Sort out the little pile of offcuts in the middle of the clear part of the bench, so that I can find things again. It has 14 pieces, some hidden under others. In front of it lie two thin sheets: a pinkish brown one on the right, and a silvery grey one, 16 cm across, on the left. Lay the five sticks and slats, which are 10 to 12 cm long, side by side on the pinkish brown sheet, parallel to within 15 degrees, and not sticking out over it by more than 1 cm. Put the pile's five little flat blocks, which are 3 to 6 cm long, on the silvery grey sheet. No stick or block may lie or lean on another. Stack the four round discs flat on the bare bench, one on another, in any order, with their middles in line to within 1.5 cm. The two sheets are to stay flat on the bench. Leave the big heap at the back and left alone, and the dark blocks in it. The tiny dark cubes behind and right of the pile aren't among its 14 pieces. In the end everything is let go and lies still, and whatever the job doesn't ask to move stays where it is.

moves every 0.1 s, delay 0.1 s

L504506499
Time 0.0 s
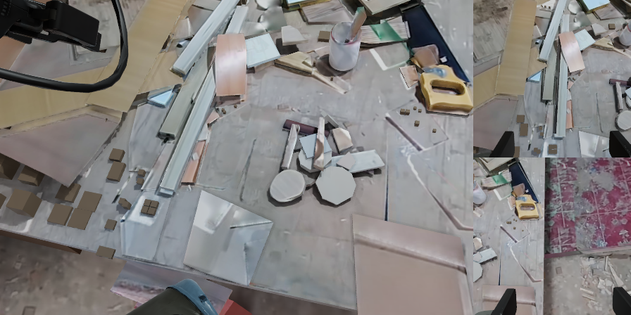C560 R597588301509588546597502476088 L440588342511588547597501475088

L508511498499501500500
L523532494497504500492
L535548491495506500492
L547564487494508500493
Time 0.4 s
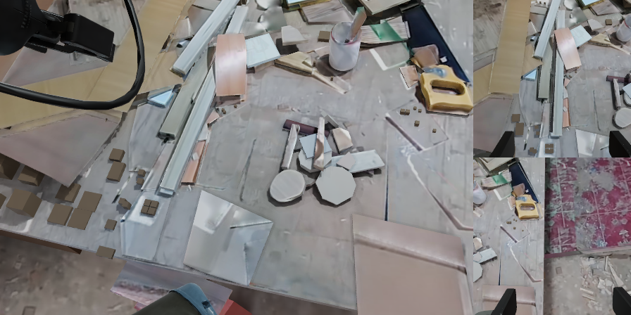C560 R597588301509588546597502476088 L444595341513589545596500472084

L548565487494508501500
L549567487494509501500
L549568487494508501500
L549568487494508501500
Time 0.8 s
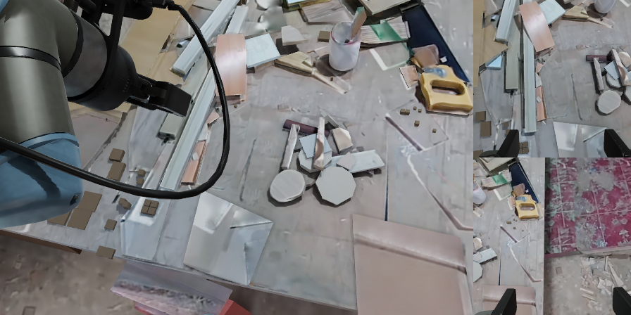C560 R597588301509588546597502476088 L462618336516592537592499462080

L549569486494508501500
L549568487494508501500
L549568486494508501500
L547565487494508502500
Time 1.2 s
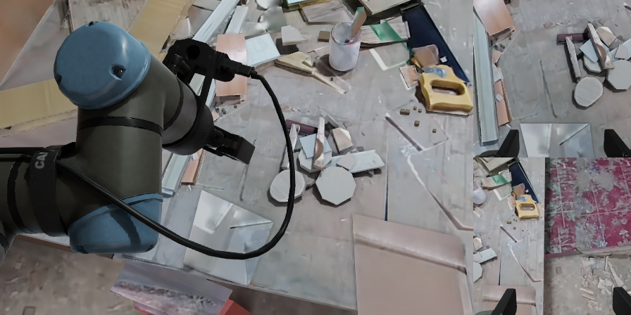C560 R597588301509588546597502476088 L480643331518594528588497453080

L545563488494508502500
L532545492496505501500
L520528494497503501500
L506509498
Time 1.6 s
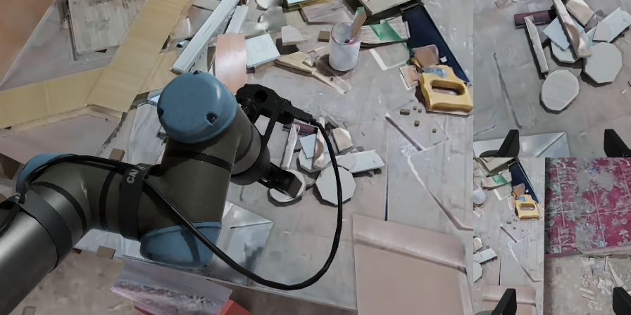C560 R597588301509588546597502476088 L494663328519596521584495445080

L503504498
L500500501
hold
L502501504
L504503506
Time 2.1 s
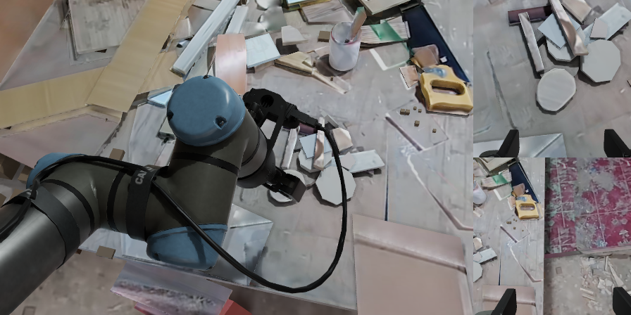C560 R597588301509588546597502476088 L495665327518596520583495445080

L509514514501500500500
L513524519
L514540519
L512548515
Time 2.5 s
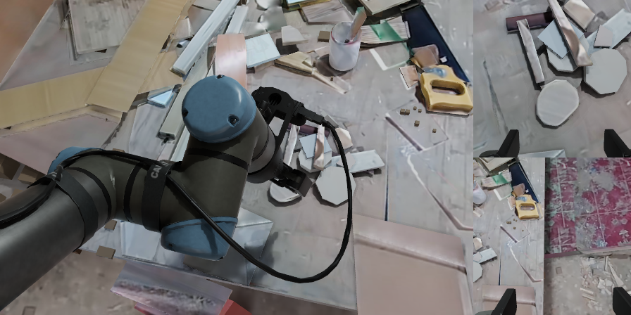C560 R597588301509588546597502476088 L498670332519596521583496445080

L509549510
L508543508
L506530505
L504522504
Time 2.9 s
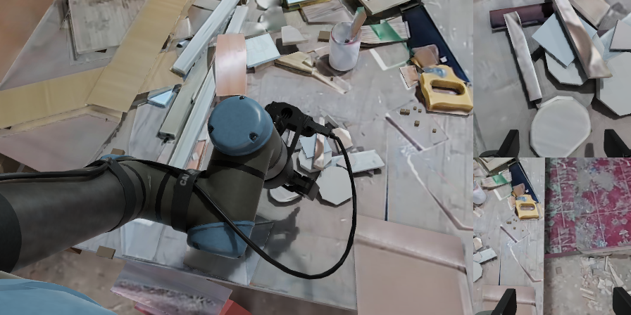C560 R597588301509588546597502476088 L502688337519596521583496445080

L502511502
L501507501
L501502500500500500493
L500501500500500500493
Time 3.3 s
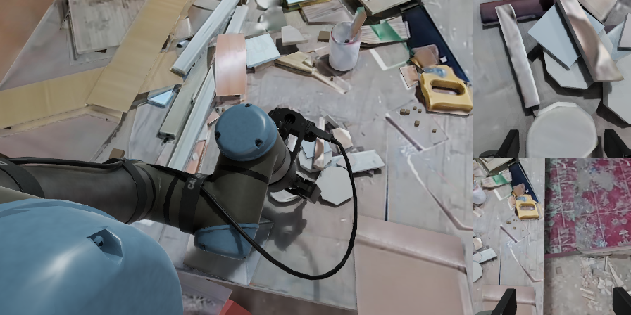C560 R597588301509588546597502476088 L503691337518596520583496445080

L500501500500500500474
L500501500500500500481
L500500500500500500481
L500499499500500500489
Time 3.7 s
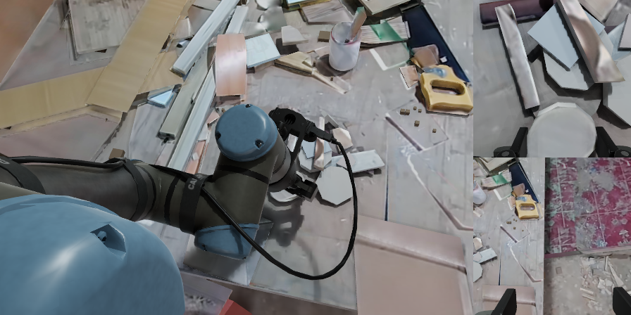C560 R597588301509588546597502476088 L503691338519596521583496445065

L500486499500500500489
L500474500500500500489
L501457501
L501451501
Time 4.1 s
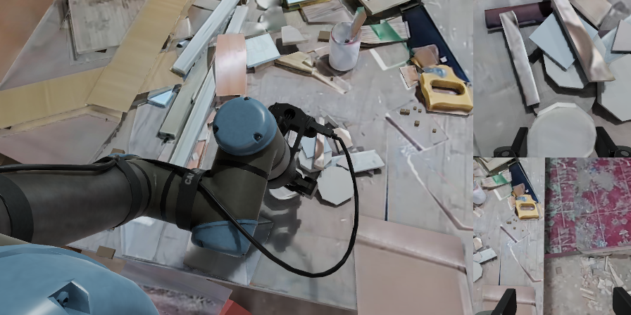C560 R597588301509588546597502476088 L503685337518596520583496445065

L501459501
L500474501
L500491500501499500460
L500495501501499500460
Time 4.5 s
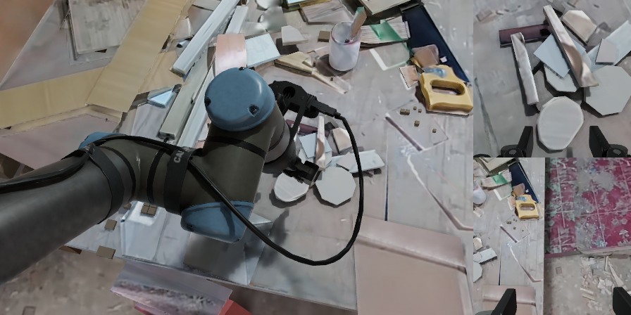C560 R597588301509588546597502476088 L503673337518596520583496445055

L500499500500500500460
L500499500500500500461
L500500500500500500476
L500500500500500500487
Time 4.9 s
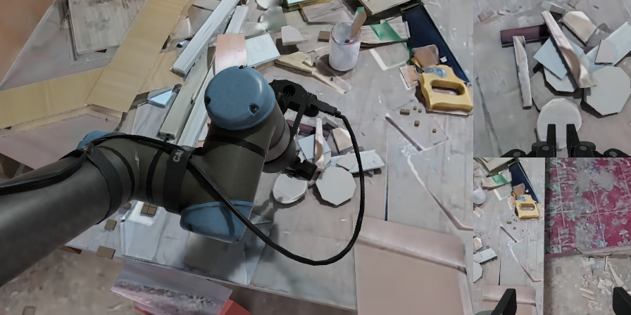C560 R597588301509588546597502476088 L503672337518596521584496445000

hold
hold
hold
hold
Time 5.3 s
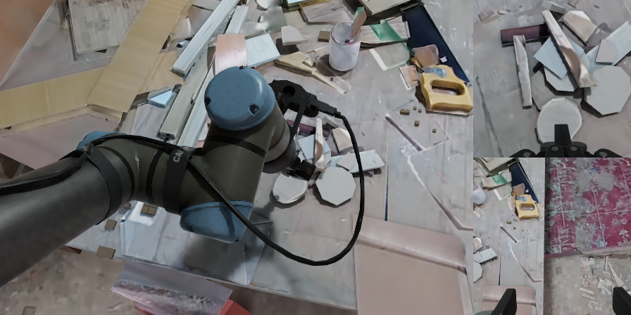C560 R597588301509588546597502476088 L503672337518596520584496445000

L497500498501505501500
L494501496501511502500
L485504488503526505540
L479506483505537506540
L480505484505533505540
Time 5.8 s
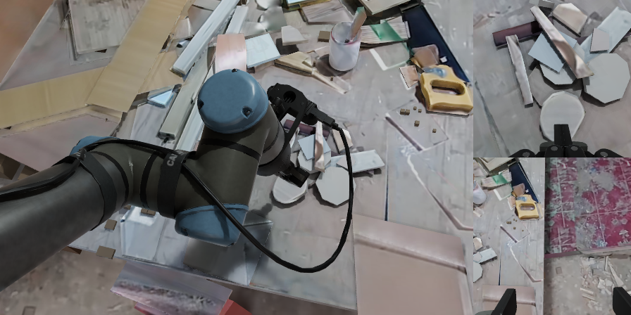C560 R597588301509588546597502476088 L500673335519596519571500430008

L487503490504522503540
L495501496501509502540
L497501497500504501535
L499500499500500500523
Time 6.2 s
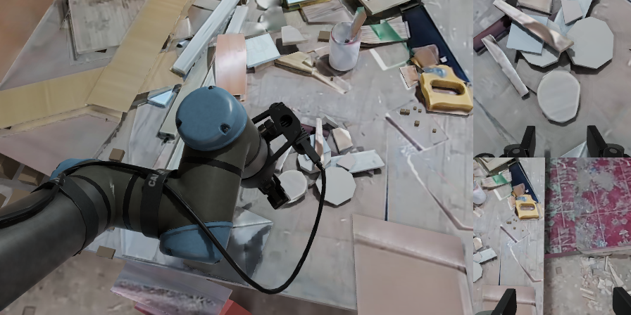C560 R597588301509588546597502476088 L495674331520596518550506414065

L499501499500500500510
hold
hold
hold
